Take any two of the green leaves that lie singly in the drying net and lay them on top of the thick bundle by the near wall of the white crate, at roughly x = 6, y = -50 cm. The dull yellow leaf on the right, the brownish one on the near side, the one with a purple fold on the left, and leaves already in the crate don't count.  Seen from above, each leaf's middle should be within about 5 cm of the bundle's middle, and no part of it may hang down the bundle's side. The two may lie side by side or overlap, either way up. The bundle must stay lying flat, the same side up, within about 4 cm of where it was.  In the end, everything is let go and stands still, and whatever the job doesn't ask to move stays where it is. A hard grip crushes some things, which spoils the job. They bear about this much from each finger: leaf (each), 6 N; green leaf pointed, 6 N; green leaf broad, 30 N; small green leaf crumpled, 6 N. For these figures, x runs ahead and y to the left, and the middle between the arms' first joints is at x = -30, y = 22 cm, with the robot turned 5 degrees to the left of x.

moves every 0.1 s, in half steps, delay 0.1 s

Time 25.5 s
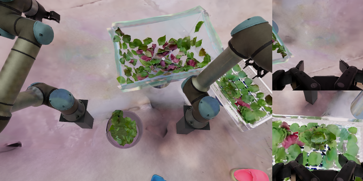C566 R703760397483598490451500587088 L387670431502588548400499506088

hold
hold
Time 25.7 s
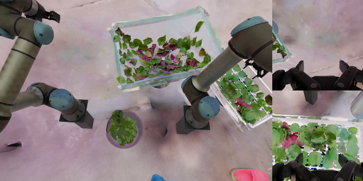C566 R703760397483598490451500587088 L387670431502588548400499506088

hold
hold
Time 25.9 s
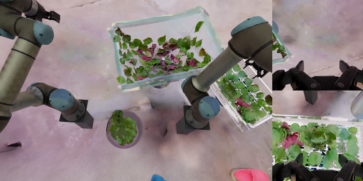C566 R703760397483598490451500587088 L387670431502588548400499506088

hold
hold
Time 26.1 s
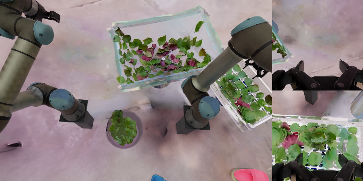C566 R703760397483598490451500587088 L387670431502588548400499506088

hold
hold
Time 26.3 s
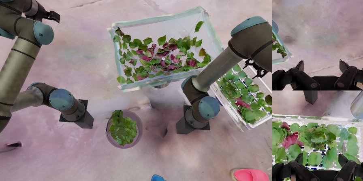C566 R703760397483598490451500587088 L387670431502588548400499506088

done
